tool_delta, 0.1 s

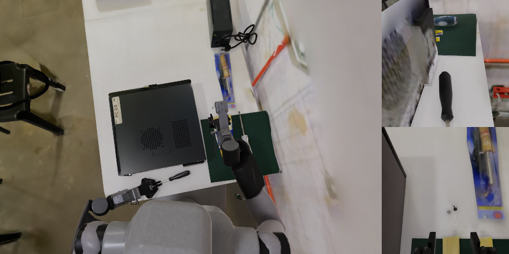R 113 1057 267, -9 72 68, 99 0 14, 42. L -142 1144 -19, 81 48 33, 35 5 -94, 5. Camera 1154, 0 98 20, 100 0 0

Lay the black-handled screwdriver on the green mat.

R500500500500500500501 L521500488500500500495
